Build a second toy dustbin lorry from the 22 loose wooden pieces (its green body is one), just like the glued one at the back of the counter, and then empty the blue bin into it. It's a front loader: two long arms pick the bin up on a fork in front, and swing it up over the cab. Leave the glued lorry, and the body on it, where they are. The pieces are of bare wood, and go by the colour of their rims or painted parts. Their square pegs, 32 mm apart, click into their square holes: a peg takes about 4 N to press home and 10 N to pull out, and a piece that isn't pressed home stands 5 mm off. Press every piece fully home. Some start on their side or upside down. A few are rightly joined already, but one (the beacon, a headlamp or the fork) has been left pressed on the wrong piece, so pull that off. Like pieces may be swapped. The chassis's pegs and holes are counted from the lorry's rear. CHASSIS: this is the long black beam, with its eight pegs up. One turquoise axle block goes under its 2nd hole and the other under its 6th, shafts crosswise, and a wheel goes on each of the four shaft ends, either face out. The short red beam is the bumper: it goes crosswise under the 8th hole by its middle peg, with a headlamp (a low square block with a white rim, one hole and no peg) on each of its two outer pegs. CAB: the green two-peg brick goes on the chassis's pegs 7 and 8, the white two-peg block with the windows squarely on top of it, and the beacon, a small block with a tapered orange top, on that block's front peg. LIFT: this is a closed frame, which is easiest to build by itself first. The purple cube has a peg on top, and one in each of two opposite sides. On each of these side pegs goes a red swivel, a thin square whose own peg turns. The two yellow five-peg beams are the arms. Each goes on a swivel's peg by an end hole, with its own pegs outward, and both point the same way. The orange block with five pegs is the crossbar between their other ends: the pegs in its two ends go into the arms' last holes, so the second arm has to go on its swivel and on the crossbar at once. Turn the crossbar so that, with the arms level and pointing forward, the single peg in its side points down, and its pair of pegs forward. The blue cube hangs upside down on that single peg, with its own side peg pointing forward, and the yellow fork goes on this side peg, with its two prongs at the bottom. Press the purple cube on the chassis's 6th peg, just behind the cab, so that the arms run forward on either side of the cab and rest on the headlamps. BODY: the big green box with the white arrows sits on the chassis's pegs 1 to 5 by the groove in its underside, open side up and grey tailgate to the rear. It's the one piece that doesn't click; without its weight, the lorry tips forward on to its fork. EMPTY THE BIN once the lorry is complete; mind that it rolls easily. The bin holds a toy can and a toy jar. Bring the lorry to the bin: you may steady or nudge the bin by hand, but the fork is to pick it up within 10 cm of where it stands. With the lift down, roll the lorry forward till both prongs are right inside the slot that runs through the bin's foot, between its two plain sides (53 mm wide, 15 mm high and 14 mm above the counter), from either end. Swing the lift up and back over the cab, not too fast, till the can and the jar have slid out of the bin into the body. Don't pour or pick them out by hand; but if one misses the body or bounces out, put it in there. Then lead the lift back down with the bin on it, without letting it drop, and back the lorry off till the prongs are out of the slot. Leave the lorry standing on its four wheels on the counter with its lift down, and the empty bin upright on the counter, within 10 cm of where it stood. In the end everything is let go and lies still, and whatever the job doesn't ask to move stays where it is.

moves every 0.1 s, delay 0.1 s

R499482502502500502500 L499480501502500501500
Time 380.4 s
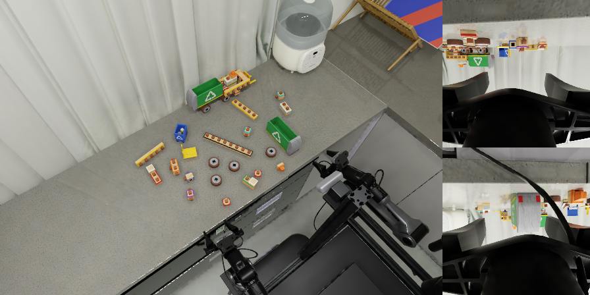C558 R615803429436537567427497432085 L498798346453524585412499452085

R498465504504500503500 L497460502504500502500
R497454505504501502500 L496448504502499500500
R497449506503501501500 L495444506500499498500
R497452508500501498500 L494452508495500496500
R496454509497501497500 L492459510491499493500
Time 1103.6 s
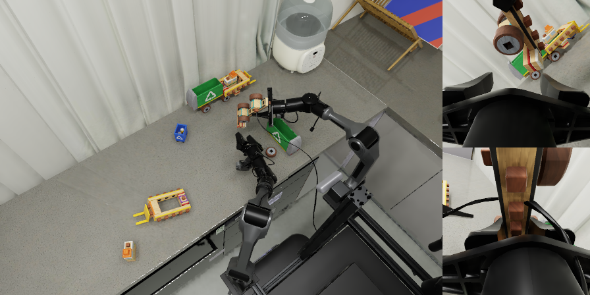C558 R534751452402521503495462592031 L527773439455497589563570534071

R499509488498495497490 L501489500
R501506496 L500492499
R500504500 L500495499
R500502501 L499497500
L499498500
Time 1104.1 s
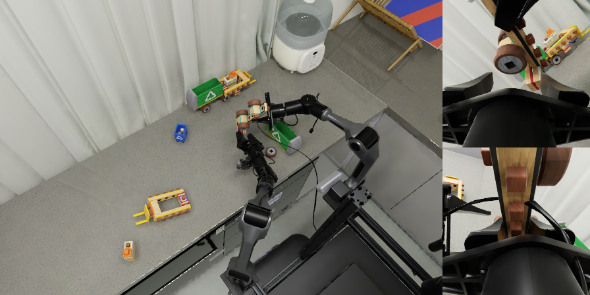C558 R534753449403523498490464593031 L527771440455496589564569535071

hold
hold
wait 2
R502500506507501499490 L504493491
R504499512515502497490 L508487482
R507497521522503496490 L512482475499501502500
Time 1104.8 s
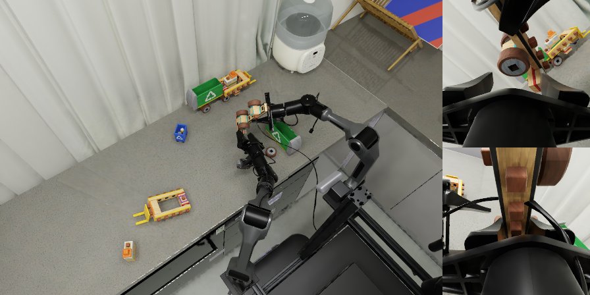C558 R534754449403525498488460591031 L528767438456494589563569536071

R509493530526505497490 L512484473496501503500
R511490536527506497490 L511490480492504509500
R512489540528506497490 L509497488489508515500
R513489543528506497490 L510506495486510518500
R514490545528506496490 L512513500484512520500
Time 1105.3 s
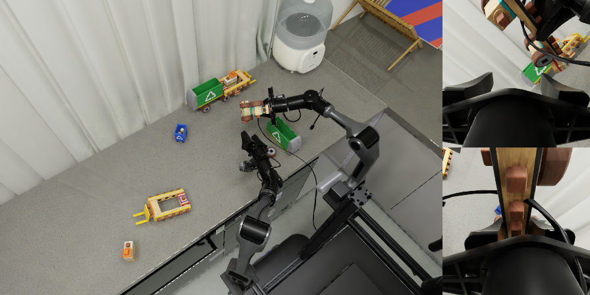C558 R538753459405529508487434574031 L531757429461493592556577530071

R514491547528507496490 L513516503484512521500
R514491548528507496490 L513518503484512522500
R515489549528507497490 L513520504484512522500
R516488549529507497490 L512521504485512522500
R517487550529508496490 L512523504485512522500
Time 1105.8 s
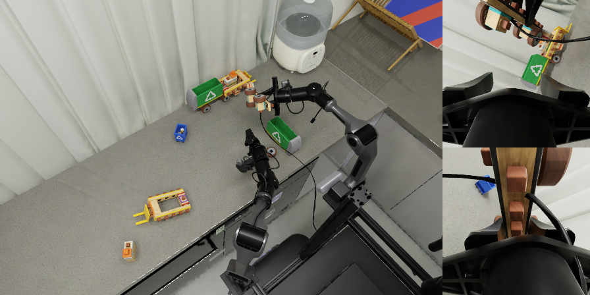C558 R544751476407529521484413546031 L535758429477501597532594507071

R517486551530508496490 L511524504486512522500
R517485550530508496490 L511525505486512522500
R518484550530508496490 L510525505486512522500
R519483550530508497490 L510526505486512522500
R519481549530508497490 L510524505487512521500
